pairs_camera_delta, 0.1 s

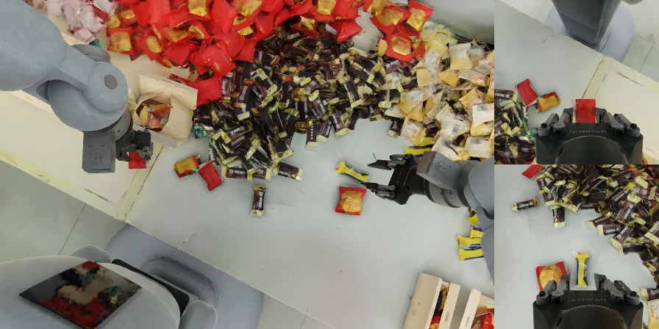R 245 21 916, -43 -6 90, 41 -90 14, 38. L -211 -10 867, 0 29 96, -100 3 -1, 36. Camera 960, 0 -15 -99

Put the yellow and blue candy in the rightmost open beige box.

R: position x=+0 y=+1 z=+3 rotation rx=+0.1 ry=+0.1 rz=-0.1 grip=+1 | L: position x=+0 y=+0 z=+0 grip=-7
